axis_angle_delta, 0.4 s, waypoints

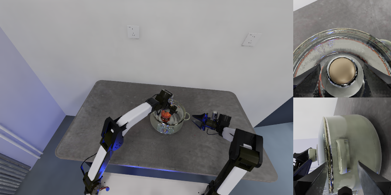R 431 -262 125, 49 84 -24, -14 -20 -97, 42. L 470 -89 189, 56 -47 -68, -64 -77 1, 63. Camera -90 37 855, 68 4 -73, 9 -100 3

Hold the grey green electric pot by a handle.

right position: 1.3 1.7 -0.4; rotation: -0.21 0.42 -0.88 0.7; gripper: 4.2
left position: -7.1 1.4 1.0; rotation: -0.41 -0.73 0.54 12.3; gripper: 6.4
